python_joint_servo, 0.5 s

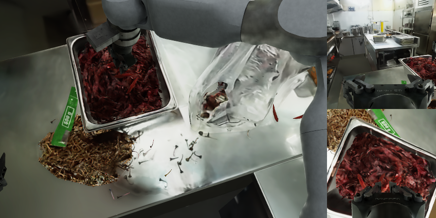R joints -144 -76 96 69 30 -25 -62, 598 -16 141, 13 14 -98, 93 34 18, 19. L joints 110 -61 -76 -135 -42 33 24, 418 333 247, 92 -27 -27, -29 -96 -2, 102. Camera 96 16 928, 40 -13 -91, -31 -95 0
right.servo_j([-2.516, -1.325, 1.677, 1.196, 0.531, -0.428, -1.087])
right.gripper.move(0.019)
left.servo_j([1.918, -1.063, -1.332, -2.358, -0.740, 0.583, 0.416])
left.gripper.move(0.102)

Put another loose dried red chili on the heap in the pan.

right.servo_j([-2.455, -1.195, 1.651, 1.384, 0.479, -0.402, -1.061])
right.gripper.move(0.020)
